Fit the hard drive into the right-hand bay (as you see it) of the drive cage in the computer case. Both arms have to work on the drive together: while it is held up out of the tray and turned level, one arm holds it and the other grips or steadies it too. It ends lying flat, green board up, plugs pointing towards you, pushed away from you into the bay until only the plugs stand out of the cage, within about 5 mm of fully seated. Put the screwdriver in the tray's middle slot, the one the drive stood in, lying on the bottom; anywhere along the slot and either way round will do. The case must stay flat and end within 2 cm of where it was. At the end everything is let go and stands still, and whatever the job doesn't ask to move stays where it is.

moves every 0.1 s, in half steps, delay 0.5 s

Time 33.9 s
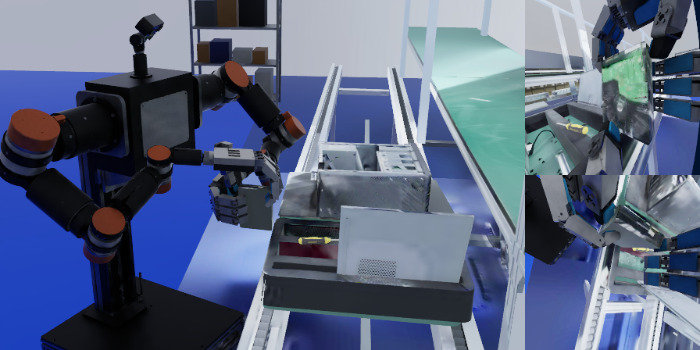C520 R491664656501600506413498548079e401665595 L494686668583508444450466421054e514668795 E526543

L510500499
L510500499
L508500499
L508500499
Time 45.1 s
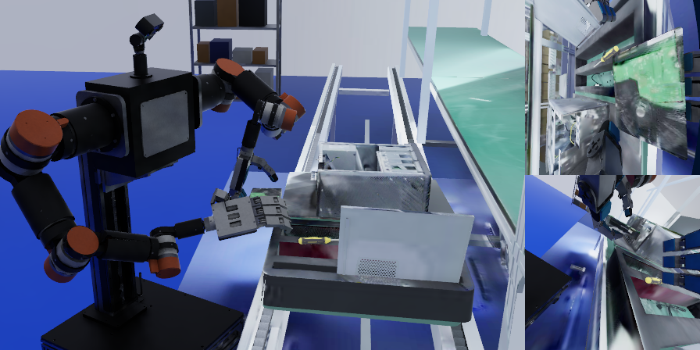C520 R491685662508562578406479527118e384673584 L509684714593536490464580452054e512642761 E526543

R490494473
R490494473
R492494477
R494494480e496488480
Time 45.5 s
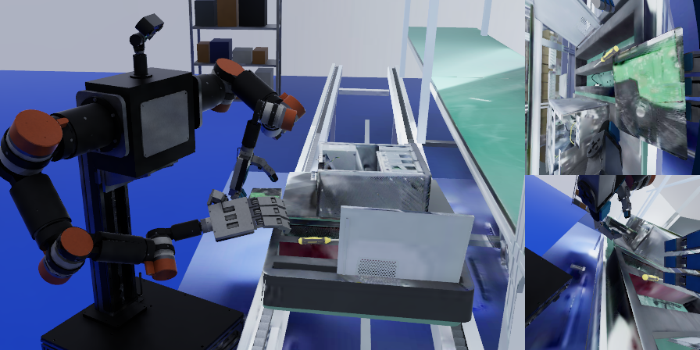C520 R489684658509562578406480527121e381672580 L509684714593536490464580452054e512642761 E526543

R494494482e496488482
R493496483
R493496485
R495496484
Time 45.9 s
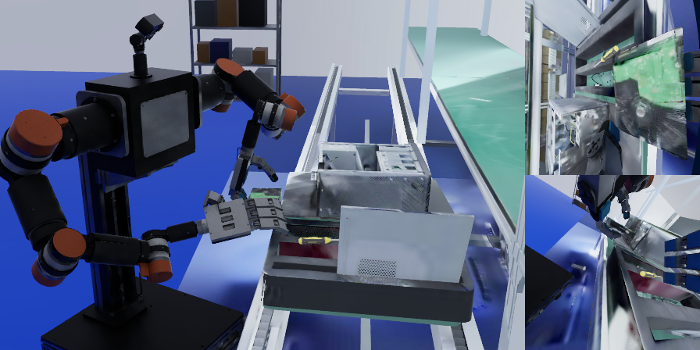C520 R487682652509562578406480527122e378670575 L509684714593536490464580452054e512642761 E526543

R495496486
R495496488
R497496488
R497498488
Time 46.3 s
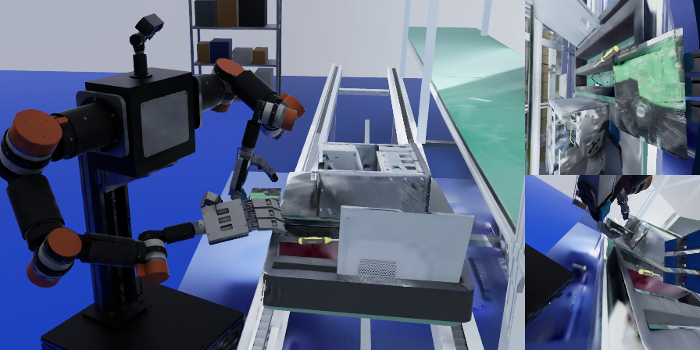C520 R485681648509562578406480527122e377669572 L509684714593536490464580452054e512642761 E526543

R497498490
R497498492
R498498494
R498498494
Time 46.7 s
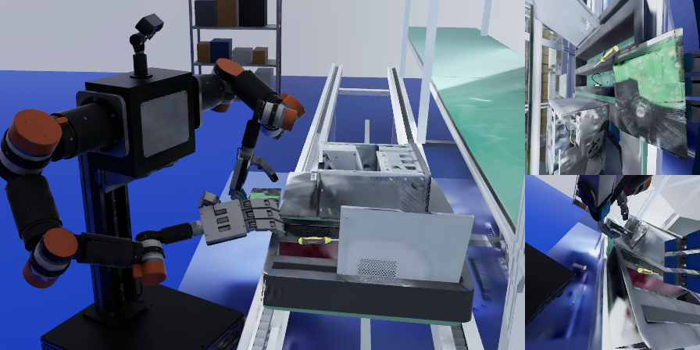C520 R484681646509562578406480527122e375668570 L509684714593536490464580452054e512642761 E526543

R498498494
R498498494
R498498494
R499498494
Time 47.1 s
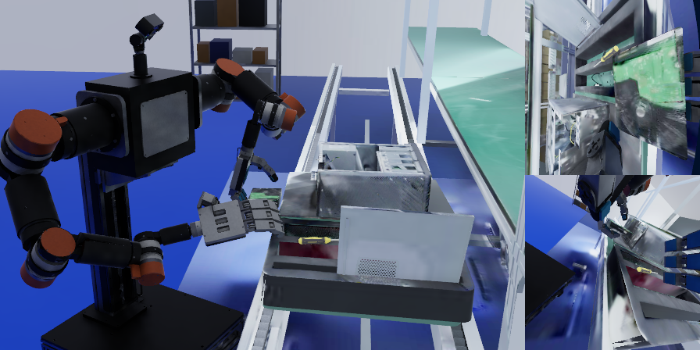C520 R484680644509562578406480527122e374667569 L509684714593536490464580452054e512642761 E526543

R500498496
R498498496
R498498496
R500500496
